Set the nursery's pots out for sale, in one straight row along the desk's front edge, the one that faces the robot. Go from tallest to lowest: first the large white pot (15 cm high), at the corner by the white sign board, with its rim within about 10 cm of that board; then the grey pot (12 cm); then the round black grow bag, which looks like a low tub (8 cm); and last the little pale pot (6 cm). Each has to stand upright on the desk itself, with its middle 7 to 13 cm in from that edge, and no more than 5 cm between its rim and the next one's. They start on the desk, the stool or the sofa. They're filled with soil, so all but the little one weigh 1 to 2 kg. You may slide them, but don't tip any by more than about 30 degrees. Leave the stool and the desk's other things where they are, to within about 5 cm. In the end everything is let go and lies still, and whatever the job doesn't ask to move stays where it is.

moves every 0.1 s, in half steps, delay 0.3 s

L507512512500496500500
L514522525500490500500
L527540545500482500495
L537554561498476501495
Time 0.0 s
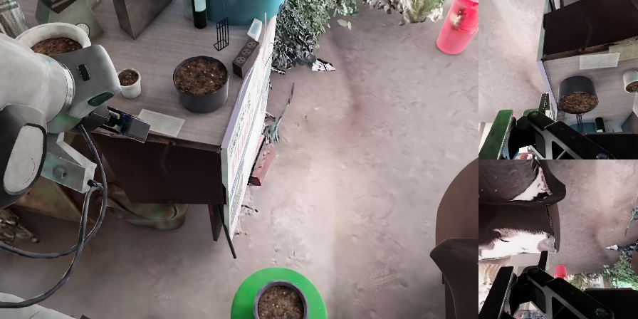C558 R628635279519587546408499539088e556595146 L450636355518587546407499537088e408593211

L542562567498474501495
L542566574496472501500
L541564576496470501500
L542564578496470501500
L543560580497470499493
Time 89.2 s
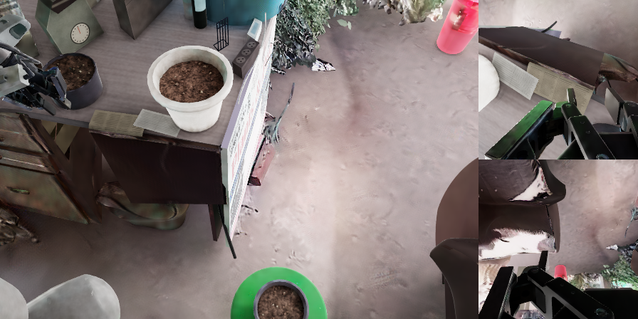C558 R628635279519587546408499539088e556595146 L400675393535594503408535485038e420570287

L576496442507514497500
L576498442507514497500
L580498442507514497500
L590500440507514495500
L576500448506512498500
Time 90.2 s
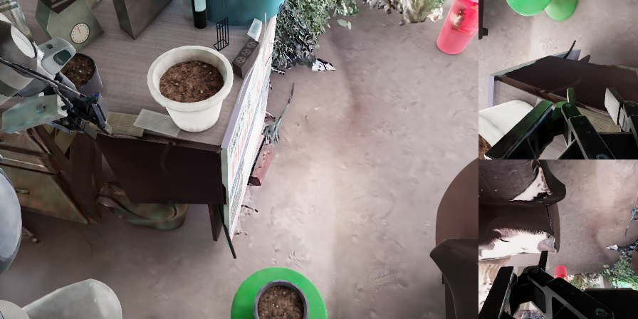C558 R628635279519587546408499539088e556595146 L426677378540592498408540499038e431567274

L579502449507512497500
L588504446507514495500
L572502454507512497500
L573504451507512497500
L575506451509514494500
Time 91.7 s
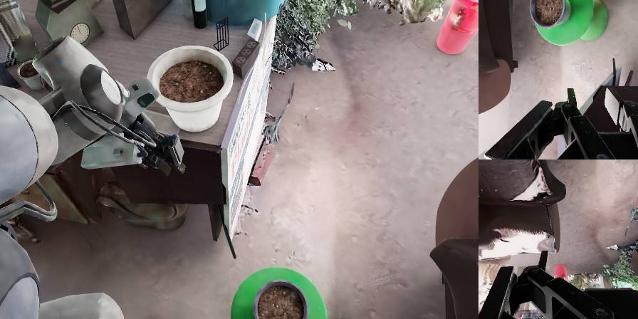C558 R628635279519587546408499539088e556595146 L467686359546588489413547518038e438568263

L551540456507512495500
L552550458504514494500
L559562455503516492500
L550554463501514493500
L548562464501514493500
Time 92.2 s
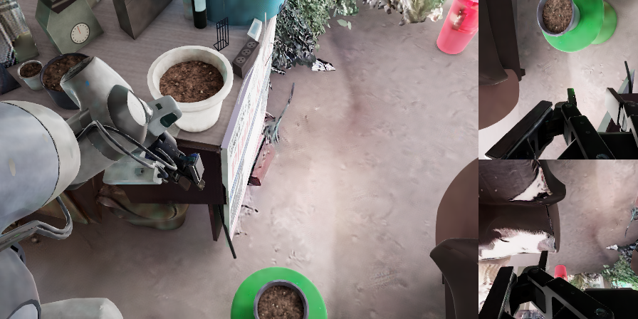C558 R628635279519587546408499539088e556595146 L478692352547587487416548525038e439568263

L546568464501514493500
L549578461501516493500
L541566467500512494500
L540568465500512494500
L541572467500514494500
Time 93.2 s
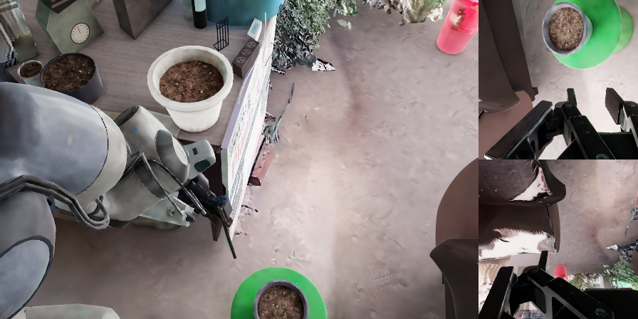C558 R628635279519587546408499539088e556595146 L493715340548585479423552537038e439569283

L544566476499512492500
L544572476499512492500
L544576476499514492500
L547584473501514491500
L540570476500512494500
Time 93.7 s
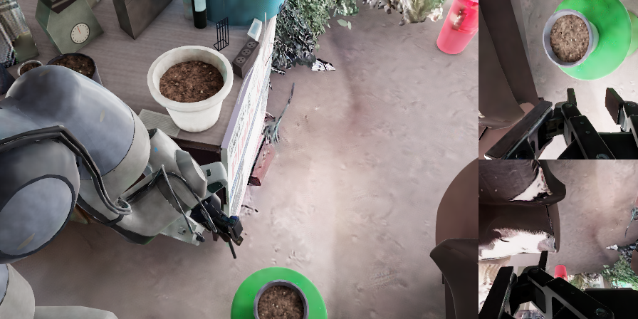C558 R628635279519587546408499539088e556595146 L499727335549584474427555541038e440574298

L538574476500512494500
L539578478500512494500
L538588476501514493500
L533574480500512494500
L529576482500512494500
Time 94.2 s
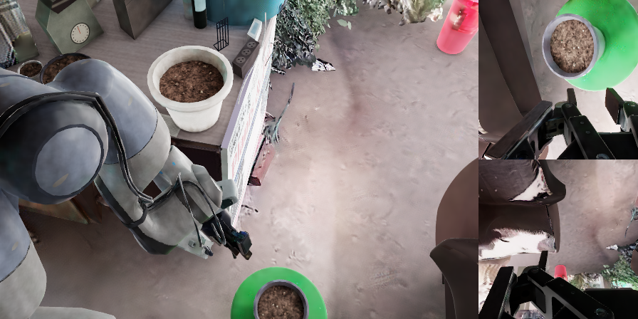C558 R628635279519587546408499539088e556595146 L504740331549582470432557546038e441584314

L523574487500510494500
L518570491500510496500
L513564490500510496500
L512556491501510497500
L510540494503508497500
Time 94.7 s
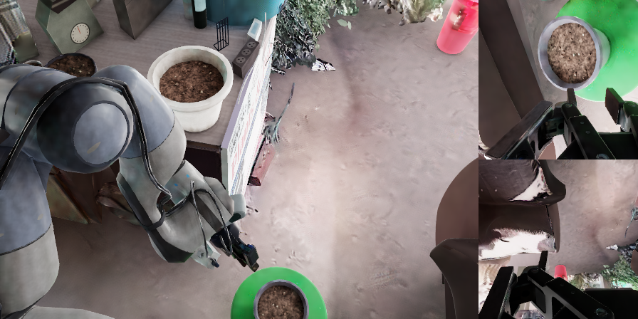C558 R628635279519587546408499539088e556595146 L509753328549580466437560549038e443595327

L507532495504508499500
L505526496504508499500
L502524495502508499500
L500524494502508499500
L500526494502508499500
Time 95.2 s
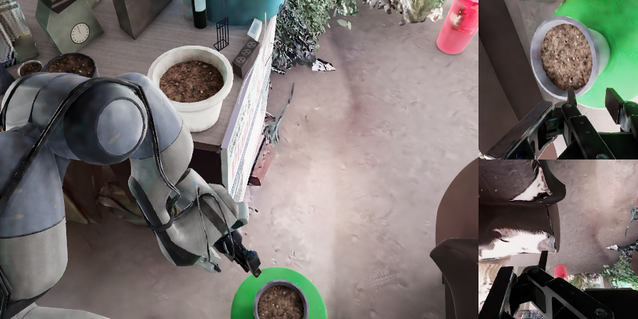C558 R628635279519587546408499539088e556595146 L510761327549579464439561550038e444603333

L500526494501510497500
L500520494504508499500
L500514494504508499500
L500508494502508499500
L500504494502508499500
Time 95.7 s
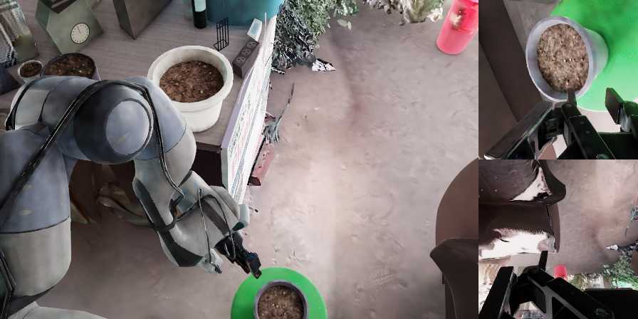C558 R628635279519587546408499539088e556595146 L511764327549579463439561550038e445606335

L500502494502508499500
L499502492502508499500
L497502493502506499500
L498502494
L496502495
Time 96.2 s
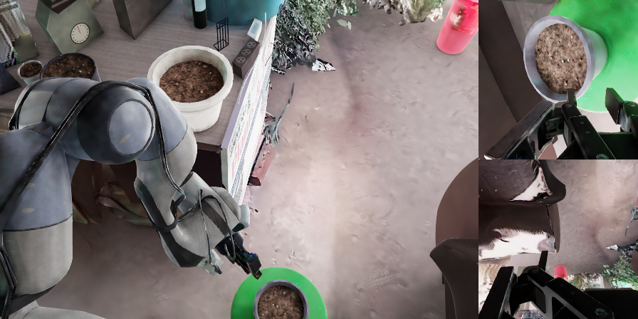C558 R628635279519587546408499539088e556595146 L511765327549579463440561552038e446608335

L497500497
hold
hold
hold
L501520491
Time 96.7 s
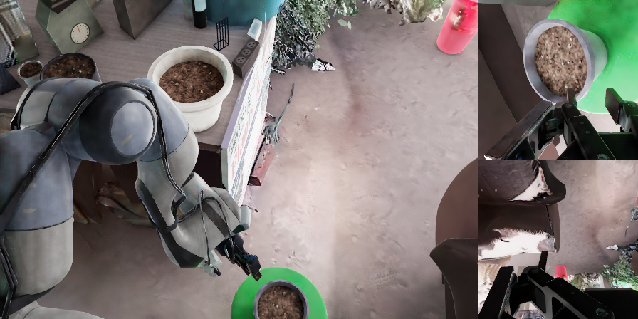C558 R628635279519587546408499539088e556595146 L511766326549579463441561553038e446610336

L505540485
L509564479502500499500
L520582479
L531582481503496497500
L543576483503492497500
L548566485501492497500
L549556487501490497500
L538536498499490498500
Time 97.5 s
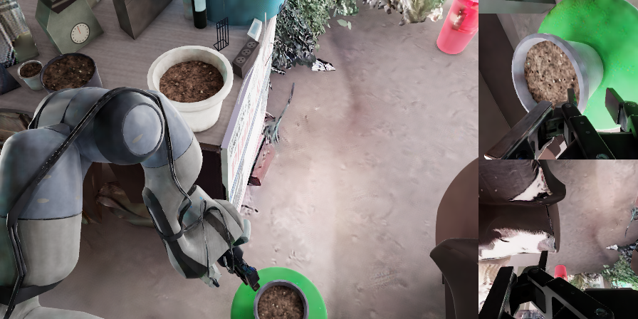C558 R628635279519587546408499539088e556595146 L511778321547580462443560556038e447620341

L529524502500492500500
L523516504500492500500
L517506506502494499500
L515502505503494501500
L514498503501494502500
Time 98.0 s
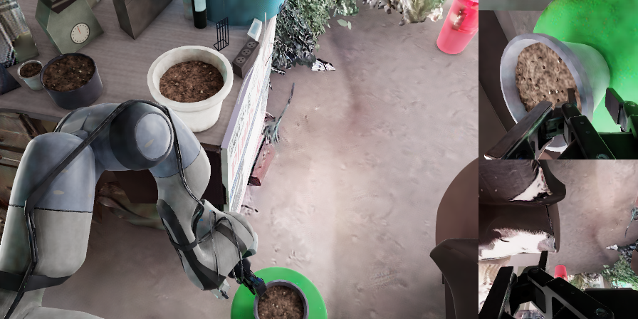C558 R628635279519587546408499539088e556595146 L516786318548579462443561555038e448631344

L512498504500494500500
L512496504500494500500
L512496504500494500500
L510498504
L507498501
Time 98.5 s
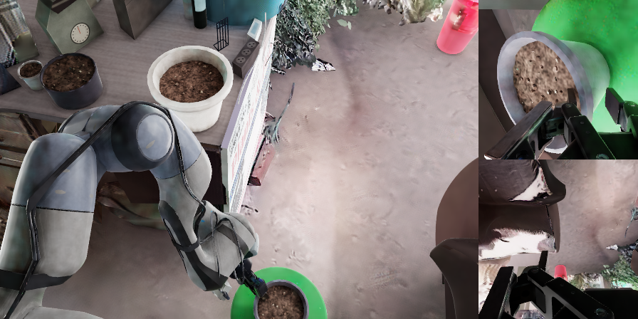C558 R628635279519587546408499539088e556595146 L516786319548579463443561555038e448632344

hold
L500502500500498500483
L500502500500500500483
L498500501500500500483
hold
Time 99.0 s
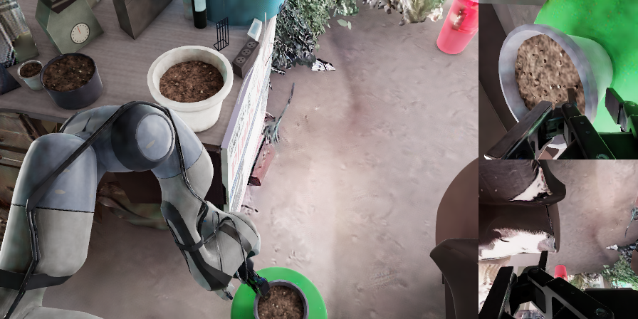C558 R628635279519587546408499539088e556595146 L518786319549579464442561554037e448632344

hold
hold
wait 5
L498498501500500500485
L498498501500500500485
L498498501500500500486
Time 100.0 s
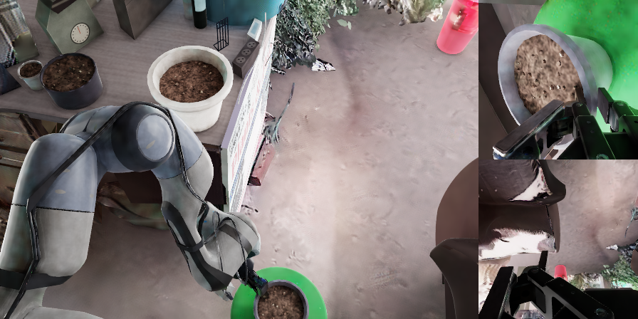C558 R628635279519587546408499539088e556595146 L518786319549579464442561554021e448633344

hold
L503498497
L503498497
L503498497
L503498497
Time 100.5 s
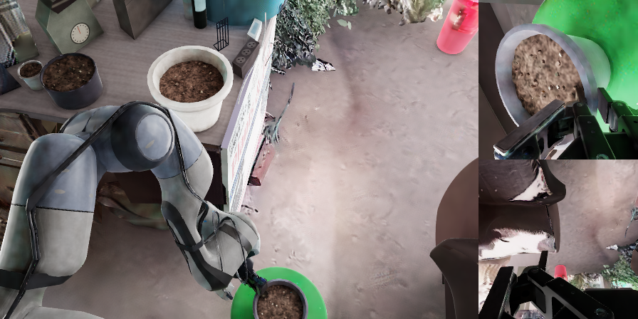C558 R628635279519587546408499539088e556595146 L518786319549580464441560554019e448632344

L503498497
L503498497
L503498497
L503488497
L503478497
L503468497
L503456497
L501448497
L501438497
L503438497
L503442497
L505446496
L507450495
L507452495
L507454495
L506456498
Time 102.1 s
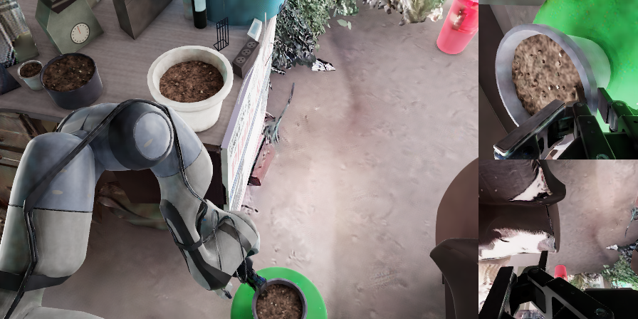C558 R628635279519587546408499539088e556595146 L517784320548580465442559556019e448630344

L503464503
L502474510
L501488513
L503498512
L503506507
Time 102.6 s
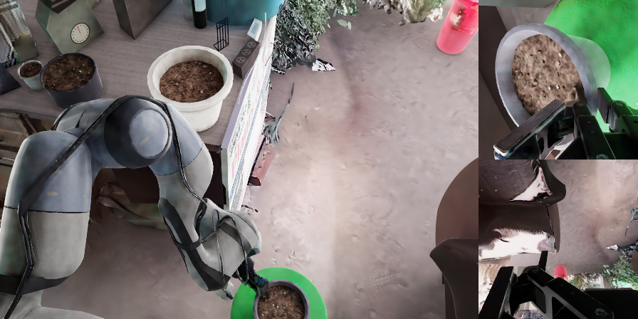C558 R628635279519587546408499539088e556595146 L518779318548580463441560554019e448626343

L505508502
L504508500
L506508500
L504510500
L498498501500498500490
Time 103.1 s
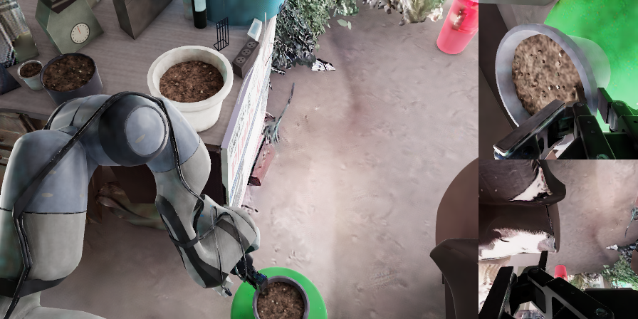C558 R628635279519587546408499539088e556595146 L517777319549579464442561554019e447623342

L494486502
L479454506500490500490
L465424510500486500490
L445384513501480502490
L427354516501476504490
L416336516502476506490
L433370510502482506490
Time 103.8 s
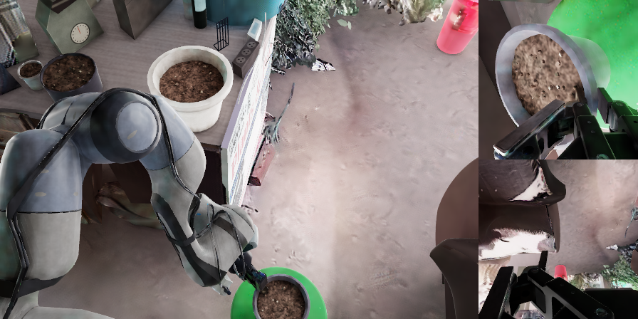C558 R628635279519587546408499539088e556595146 L516772320552578465440562551019e442618340

L431370506502482506490
L434366507502480506490
L436352513501476504490
L431338521503474503490
L425332528504474505490
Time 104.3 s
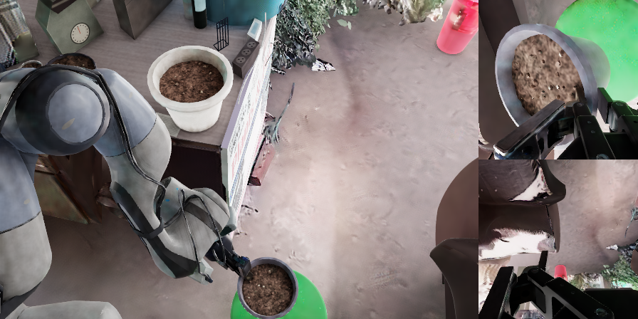C558 R628635279519587546408499539088e556595146 L504750322554579470434562543019e433595326

L439374526507480506490
L435378530509482507490
L435374537509480507490
L432360551510478503490
L424348569512474502490
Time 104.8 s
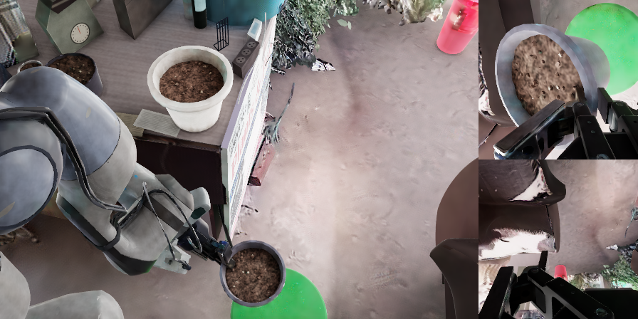C558 R628635279519587546408499539088e556595146 L492728322557578476428562531019e436573292

L448376570515480500490
L444378576516480498490
L441378579515480494490
L437382585512480491490
L436388594515478490490
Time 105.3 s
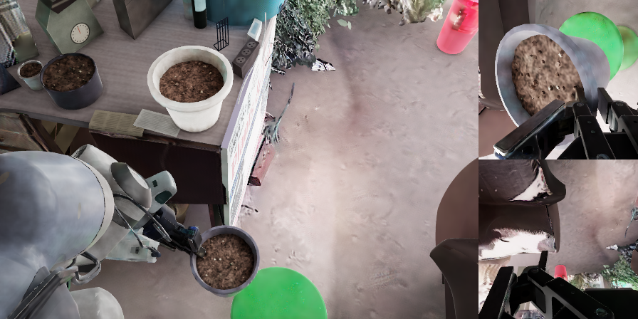C558 R628635279519587546408499539088e556595146 L476711324555581482421558520019e447570258

L442394596515480490490
L466408587515486490490
L465410591515488490490
L459410596515486490490
L446406603516486491490
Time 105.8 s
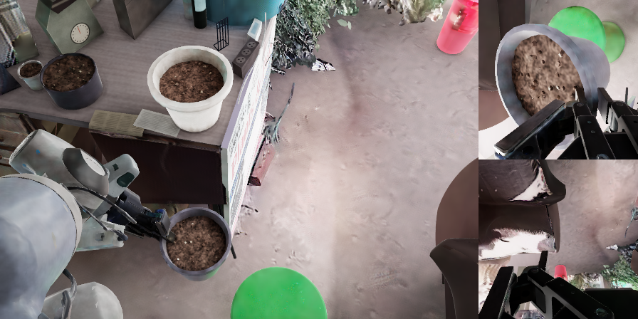C558 R628635279519587546408499539088e556595146 L460702329556582488418557510019e451572248

L456412599516488491490
L450412602516488491490
L446414603515486490490
L435414608515486490490
L446420601515488488490
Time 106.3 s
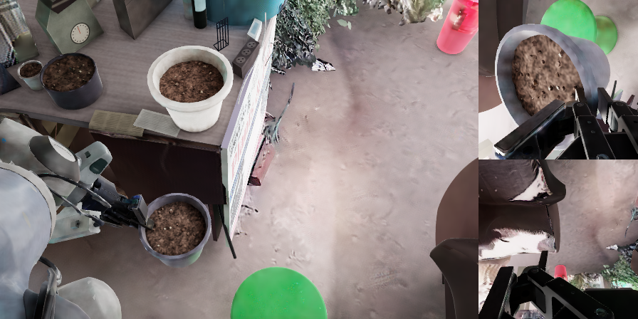C558 R628635279519587546408499539088e556595146 L449697334556583492417556504019e451572250

L441422605513488489490e461480552
L435424608513486489490e453478560
L424424612513486489490
L434428606513488489490
L429428608513488489490
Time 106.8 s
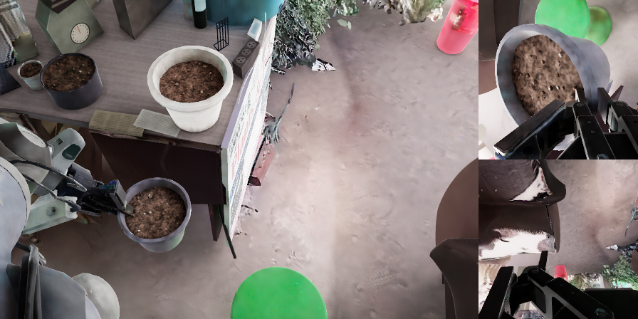C558 R628635279519587546408499539088e556595146 L439692340556583497417556497019e450571253

L423428610513486490490
L413424612513486490490
L431430603513488490490
L446436592513492490490
L442438596512490491490
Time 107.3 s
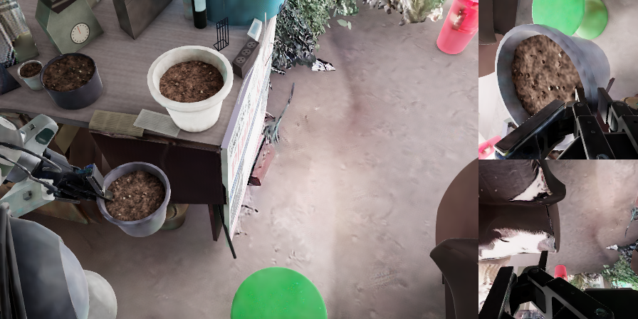C558 R628635279519587546408499539088e556595146 L427688347556583502418556491019e446569260

L430434605512488493490
L413428616512486493490
L424432608515488494490
L439440595514492492490
L440444604514490492490
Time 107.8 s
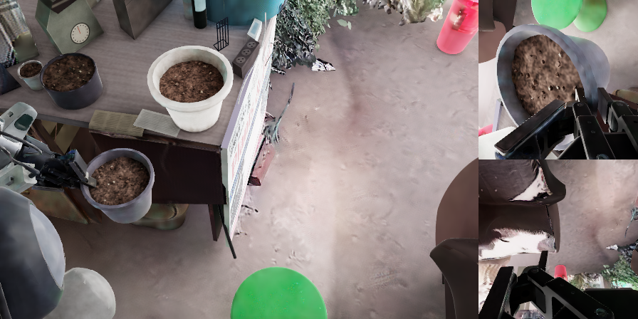C558 R628635279519587546408499539088e556595146 L418684353556583505419556485019e441568265

L434442617513486495490
L422438634513482495490
L430442622514486497490
L441448605514490497490
L448456613514490497490
